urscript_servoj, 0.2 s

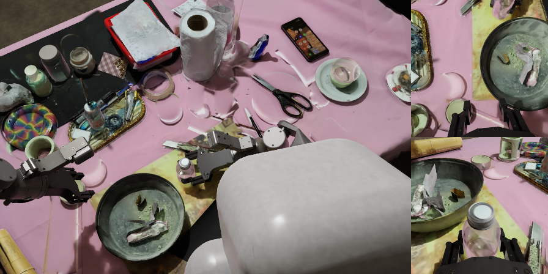R joints 31 15 -63 -50 24 -20 48, 370 100 39, -1 95 -31, 100 1 0, 47. L joints 23 77 -8 -106 -23 28 -59, 339 337 152, 19 -43 -88, -91 -42 0, 45. Camera 5 113 1034, 41 -8 -91, -19 -98 0
servoj([0.5374, 0.2661, -1.0944, -0.8641, 0.4173, -0.3451, 0.8462]) # right
rq_move(89) # right
servoj([0.3969, 1.3365, -0.1338, -1.8564, -0.4058, 0.4820, -1.0374]) # left
rq_move(97) # left

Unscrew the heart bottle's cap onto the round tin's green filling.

servoj([0.5360, 0.2672, -1.0944, -0.8671, 0.4159, -0.3453, 0.8439]) # right
rq_move(245) # right
servoj([-0.1235, 1.2195, 0.3285, -1.8754, -0.2076, 0.5300, -1.1822]) # left
rq_move(92) # left
